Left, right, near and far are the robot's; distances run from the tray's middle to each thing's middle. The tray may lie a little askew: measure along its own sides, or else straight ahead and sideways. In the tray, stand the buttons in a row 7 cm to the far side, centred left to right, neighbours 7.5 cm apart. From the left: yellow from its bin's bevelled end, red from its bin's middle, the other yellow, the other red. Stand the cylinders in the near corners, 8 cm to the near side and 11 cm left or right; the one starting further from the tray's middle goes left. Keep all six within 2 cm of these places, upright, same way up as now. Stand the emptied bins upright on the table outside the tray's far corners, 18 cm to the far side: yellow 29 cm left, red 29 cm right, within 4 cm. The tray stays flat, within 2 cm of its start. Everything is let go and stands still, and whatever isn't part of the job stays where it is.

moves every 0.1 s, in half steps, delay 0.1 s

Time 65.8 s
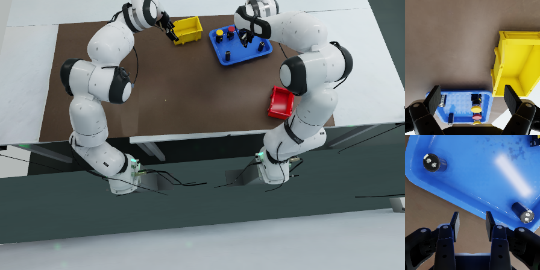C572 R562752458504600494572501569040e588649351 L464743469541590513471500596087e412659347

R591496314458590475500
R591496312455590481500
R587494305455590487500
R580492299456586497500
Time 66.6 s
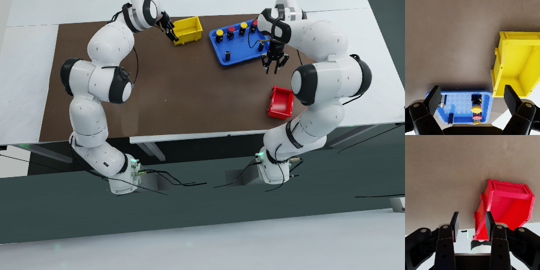C572 R590752411499587450599496490040e594644337 L463743469541590513471500596087e412659347

R519534359487530513500
R497542398493518512500
R484546433497512510500
R477534456501508510500
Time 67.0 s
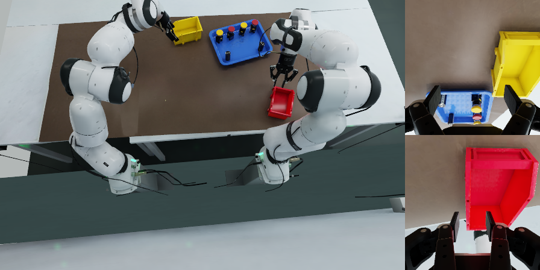C572 R597756396491583445597496477040e596642329 L463743469541590513471500596087e412659346

R476520466501508510500
R476510472501506510500
R478506474501506510500
R478504474501506510500
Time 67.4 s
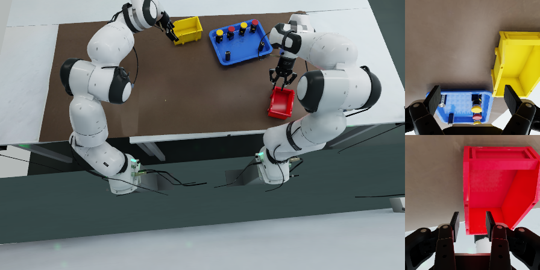C572 R597759394490583445597496476040e596642329 L463743469541590513471500596087e412659346

R478504474501506510500
R484504477501504508500
R491500481502502506500
R495496488
